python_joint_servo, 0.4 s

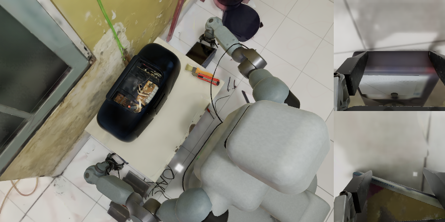R joints -39 56 29 34 102 -28 54, 416 -609 26, 6 -11 -99, -99 -10 -5, 69. L joints 42 -59 -13 -47 -138 24 -70, 414 349 15, -3 -32 -95, 99 -13 1, 76. Camera 196 141 1442, 11 -15 -98, -80 -59 0
right.servo_j([-0.679, 0.972, 0.512, 0.589, 1.780, -0.491, 0.935])
right.gripper.move(0.069)
left.servo_j([0.732, -1.036, -0.235, -0.822, -2.411, 0.415, -1.220])
left.gripper.move(0.076)

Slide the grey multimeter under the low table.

right.servo_j([-0.672, 0.995, 0.510, 0.601, 1.955, -0.511, 1.048])
right.gripper.move(0.068)
left.servo_j([0.830, -1.037, -0.265, -0.916, -2.531, 0.315, -1.217])
left.gripper.move(0.075)
